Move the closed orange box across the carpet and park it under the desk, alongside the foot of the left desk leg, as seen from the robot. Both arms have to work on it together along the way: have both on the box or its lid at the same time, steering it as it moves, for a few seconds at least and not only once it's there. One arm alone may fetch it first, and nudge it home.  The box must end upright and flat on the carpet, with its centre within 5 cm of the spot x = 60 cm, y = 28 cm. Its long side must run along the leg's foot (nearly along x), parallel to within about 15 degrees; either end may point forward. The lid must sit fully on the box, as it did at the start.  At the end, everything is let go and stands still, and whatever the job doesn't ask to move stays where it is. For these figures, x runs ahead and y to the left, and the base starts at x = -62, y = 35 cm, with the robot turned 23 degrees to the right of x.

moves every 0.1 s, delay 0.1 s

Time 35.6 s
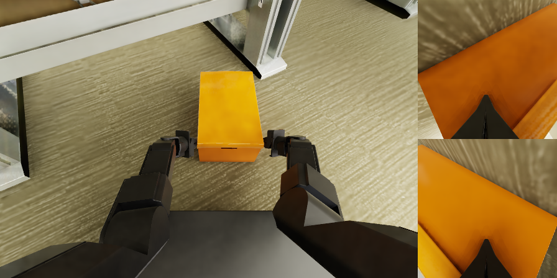C560 R552672348447565554499563423000e557606256 L489672347555565553500437577000e455607254

R463502495499495504500 L530501495498503496500e503499505
R463502495499495505500 L530501495498503496500e503499505
R461503495499495505500 L528501494499505497500
R460504494498495506500 L527501494499504497500
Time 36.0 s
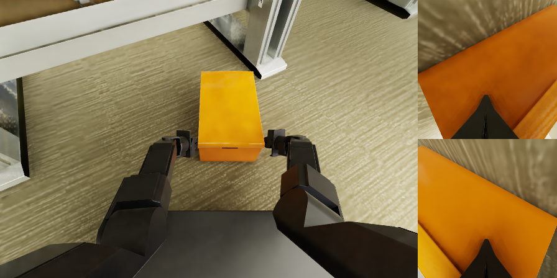C560 R553671348448566555500564423000e556606256 L490673348554565554499437577000e454606255

R460504494498495506500 L527501494499504496500
R460503495499495506500 L527501494498504496500
R460503494499495506500 L527501494498504497500
R460504494498495506500 L527501494499504497500
R460504494498495506500 L527500494499504496500
R460503494499494506500 L527501494498504496500 B501504505
R460503495499494506500 L527501494498504497500 B500509510
R460504494498495506500 L527501494499504496500 B500514514
R460503494498495506500 L526501494499504496500 B500518517
R460503495499494506500 L526501494498504496500 B500521519
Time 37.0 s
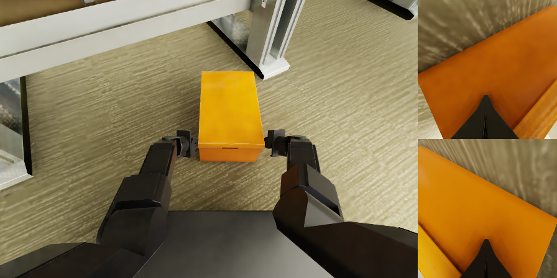C560 R553672348448566554499563422000e557606256 L490673348554564554499436577000e454606255

R460503495499494506500 L526501494498504496500 B500521519
R460503495498495506500 L526501494498503496500 B500521519
R459503495498495506500 L526500494498503497500 B500521518
R459503495499494506500 L526500495498503496500 B501521518
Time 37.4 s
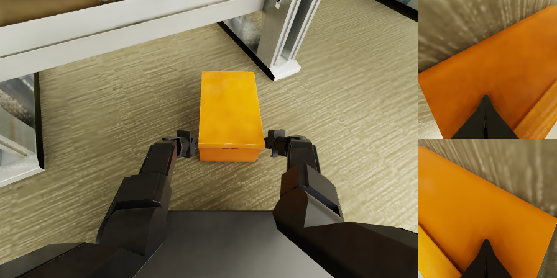C560 R553672348448566554499563422000e557606256 L490673348554565553499437578000e454606255

R459503495499494506500 L526500495499504496500 B501521518
R460503495499495506500 L526500495499504496500 B501521518
R460503495498495506500 L526500495499503496500 B500520518
R459503495498494506500 L526499495499503496500 B500520518
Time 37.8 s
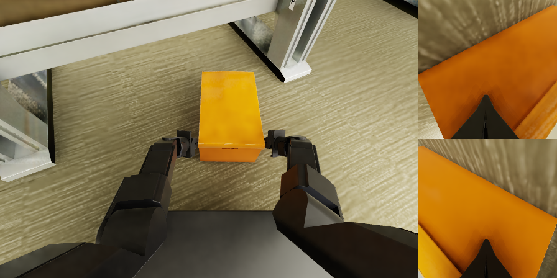C560 R553672348448566554499563422000e557606255 L490673348554565553500437577000e454606255

R459503496499494506500 L526500495499503496500 B500520518
R460503496499495506500 L527499495499504496500 B500520518
R460503496499495506500 L527500494498504496500 B501521518
R460503495498495506500 L526500494498504496500 B501521518
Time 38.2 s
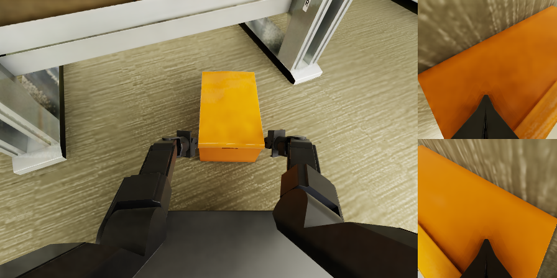C560 R553672348448566554499563423000e557606255 L490673348554565553500437577000e454606255

R460503495498495506500 L526499495499503496500 B501521518
R459502496499494506500 L526499496499503496500 B500521518
R459503496499494506500 L526499495499503496500 B500520518
R460503495499494506500 L526499495499503496500 B500520518
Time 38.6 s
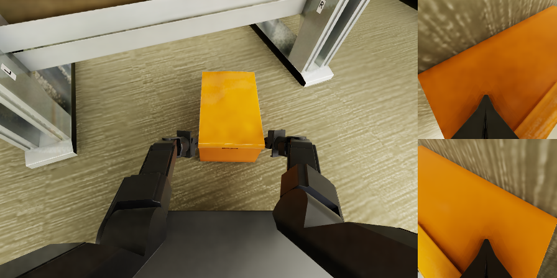C560 R553672348448566554499563422000e557606255 L490673348554565553500437578000e454606255

R460503495499495506500 L526499495499504496500 B500520518
R460503495498495506500 L527499495499504496500 B500520518
R460503495498495506500 L526499495499504496500 B500520518
R460503496499494506500 L526499495499503496500 B500520518
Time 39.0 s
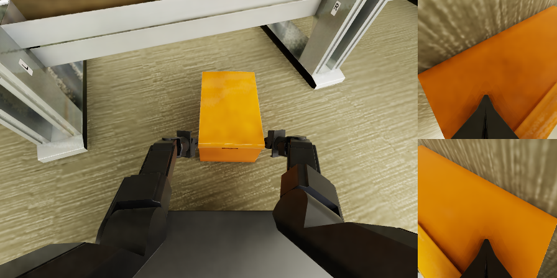C560 R553672347448566554499563422000e557606255 L490673347554565553500437578000e454606255

R460503496499494506500 L526499496499503496500 B500521518
R460503496499495506500 L526499496499503496500 B500521518
R460503495498495506500 L527499495499504496500 B499521518
R460503495498495506500 L527499495499504496500 B499521518
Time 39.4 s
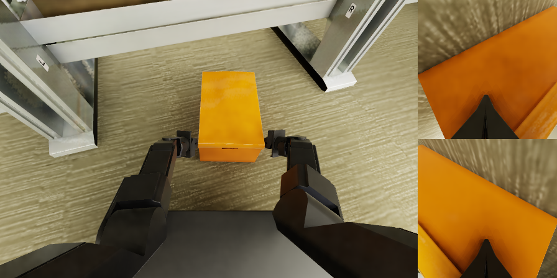C560 R553672347448566554499563423000e557606255 L490673348554565553500437578000e454606255

R460503496499494506500 L526499495499504496500 B499520518
R459502496499494506500 L526499496499503496500 B498520518
R460503495498495506500 L526499496499503496500 B498520518
R460503496499495506500 L527499495499504496500 B498520518
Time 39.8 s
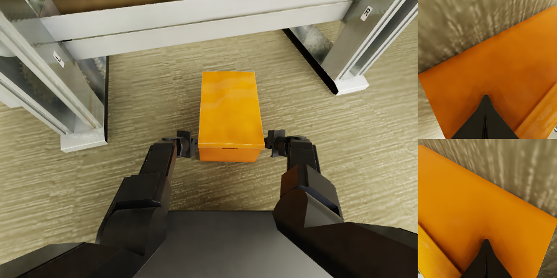C560 R553672347448566554499563422000e557606255 L490673348554565553500437578000e454606255

R460503496499495506500 L527499495499504496500 B498521518
R460503496499495506500 L526499495499503496500 B498521518
R459503496498495506500 L526499495499503496500 B498521518
R460503496498495506500 L526499496499503496500 B498521518
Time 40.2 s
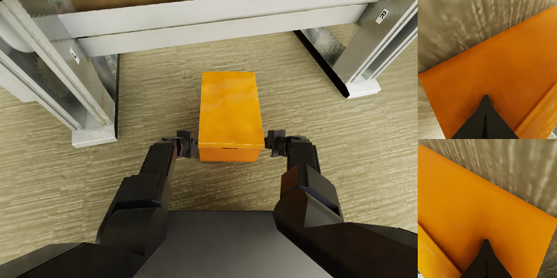C560 R553672347448566554499563423000e557606255 L490673347554565553500437578000e454606255

R460503496499494506500 L526499496499503496500 B498520518
R460503496499494506500 L526499496499503496500 B498520518
R460503495498495506500 L527499495499504496500 B498520518
R460503495498495506500 L527499495499504496500 B498520518
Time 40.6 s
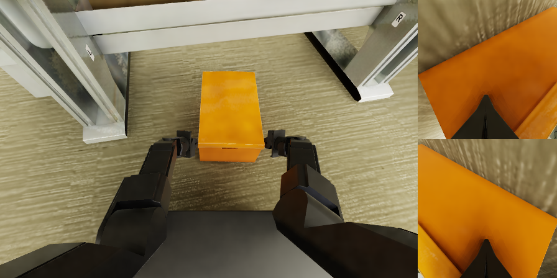C560 R553672347448566554499563423000e557606255 L490673348554565553500437578000e454606255

R460502496499494506500 L527499495499504496500 B498521518
R460503496499494506500 L526499495499503496500 B498521518
R460503496499495506500 L527499495499503496500 B498521518
R460503496498495506500 L527499495499504496500 B498521518
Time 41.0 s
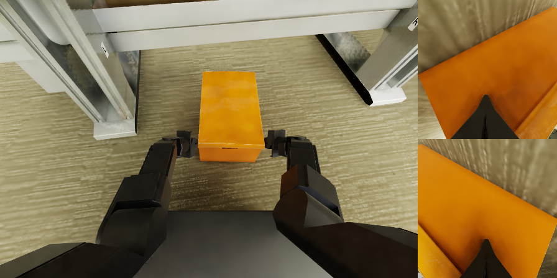C560 R553672347448566554499563423000e557606255 L490673348554565553500437578000e454606255

R460503496498495506500 L527499495499504496500 B498520518
R460502496499494506500 L527499495499504496500 B499520518
R460503496499494506500 L526499496499503496500 B499520518
R460503496499495506500 L526499495499503496500 B499521518
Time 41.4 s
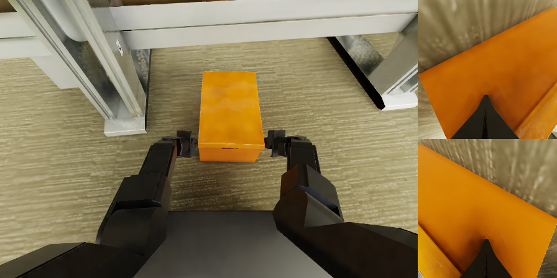C560 R553672347448566554499563423000e557606255 L490673348554565553500437578000e454606255

R460503495498495506500 L527499495499504496500 B498521518
R460503496498495506500 L527499495499504496500 B498521518
R460502496499494506500 L527499496499504496500 B498521518
R459503496499494506500 L527499496499503496500 B498521518
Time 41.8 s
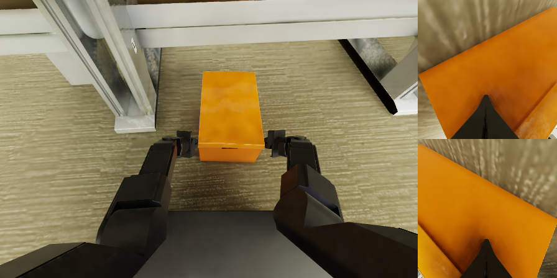C560 R553672347448566554499563422000e557606255 L490673348554565553500437578000e454606255

R460503496499495506500 L526499496499503496500 B498521518
R460503496498495506500 L527499495499504496500 B498521518
R460503496498495506500 L527498495499504496500 B498521518
R460503496499494506500 L527498496499503496500 B498520518
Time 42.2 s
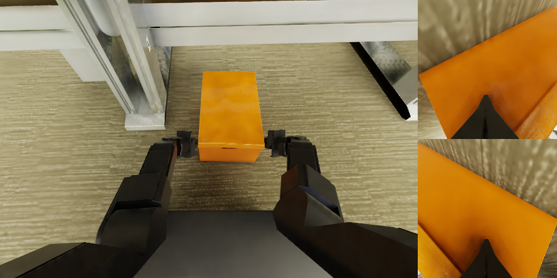C560 R553672347448566554499563422000e557606255 L490673347554565553500437578000e454606255

R459503495499494506500 L526498496499503496500 B498520518
R459503495498495506500 L527499496499503496500 B499520518
R460503496498495506500 L527498496499504496500 B499521518
R460503496499494506500 L527498496499504496500 B499521518
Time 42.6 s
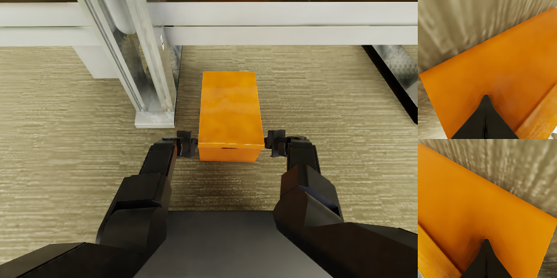C560 R553672347448566554499563422000e557606255 L490673347554565553500437578000e454606255

R460503496499494506500 L527498496499503496500 B498521518
R460503495498495506500 L526498496499503496500 B498516513
R460503495498495506500 L527498496500504496500 B499511507
R460502496499494506500 L527498496500504496500 B499506503
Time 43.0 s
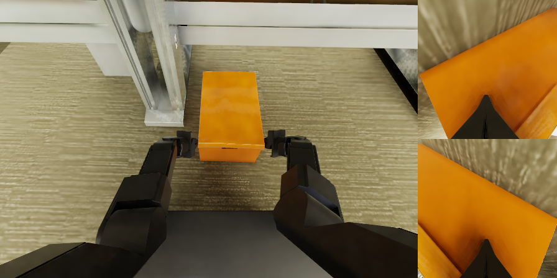C560 R553672347448566554499563422000e557606255 L490673347554565553500437578000e455606255

R460503496499494506500 L527498496499503496500
R460503496499495506500 L527499495499504496500
R460503496499495506500 L527498496499504496500
R460503496498495506500 L527498496499504496500
R448503502498494506500 L515498502499503496500
R437503508499494506500 L504498507499503496500
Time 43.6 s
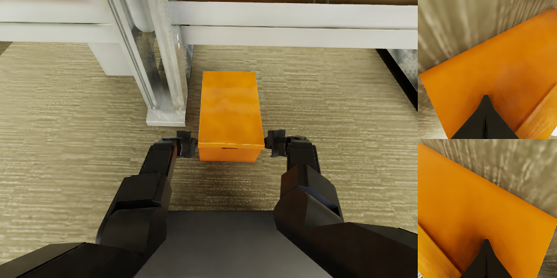C560 R553672348449566554499563422000e556606256 L490673347555565553500437578000e453606255

R436504504498494507500 L504499507499503496500
R432503503497493508500 L499499509500501497500
R435503503498493507500 L502499508499501496500
R436502504498493507500 L503499508499502496500
